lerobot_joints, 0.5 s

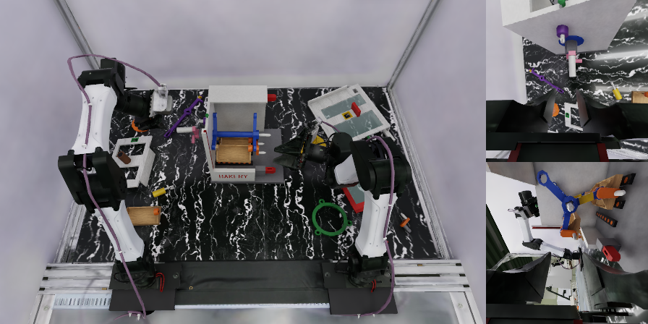R joints 7 120 41 77 -66 88, 344 -90 133, 30 95 0, 2 -1 -100, 62. L joints 6 111 113 -81 45 101, 413 260 228, 21 -69 -69, -95 3 -32, 42. Camera -183 11 959, 52 1 -86, 0 -100 -1
{"right_j1.pos": 6.6, "right_j2.pos": 119.7, "right_j3.pos": 41.3, "right_j4.pos": 76.9, "right_j5.pos": -65.8, "right_j6.pos": 87.6, "right_grip.pos": 72, "left_j1.pos": 5.6, "left_j2.pos": 111.0, "left_j3.pos": 112.7, "left_j4.pos": -81.1, "left_j5.pos": 45.3, "left_j6.pos": 100.9, "left_grip.pos": 49}

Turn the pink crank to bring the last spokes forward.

{"right_j1.pos": 6.6, "right_j2.pos": 119.7, "right_j3.pos": 41.3, "right_j4.pos": 76.9, "right_j5.pos": -65.8, "right_j6.pos": 87.6, "right_grip.pos": 73, "left_j1.pos": 6.2, "left_j2.pos": 111.1, "left_j3.pos": 110.8, "left_j4.pos": -83.2, "left_j5.pos": 46.7, "left_j6.pos": 101.2, "left_grip.pos": 49}
